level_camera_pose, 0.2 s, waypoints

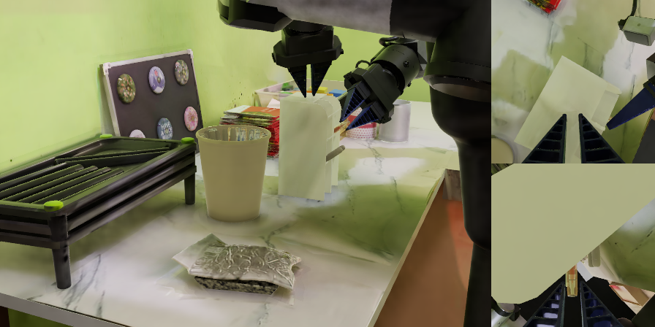R 194 243 1128, -64 45 -63, 62 78 -8, 18. L 121 183 1136, 8 85 52, 98 -16 11, 15. Camera 383, 0 28 96, 100 -1 0
R548561532436545437562578492018 L530546534508585552598484511015

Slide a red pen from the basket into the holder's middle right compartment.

R550560534437545437562578493018 L530546534508585551598484511014
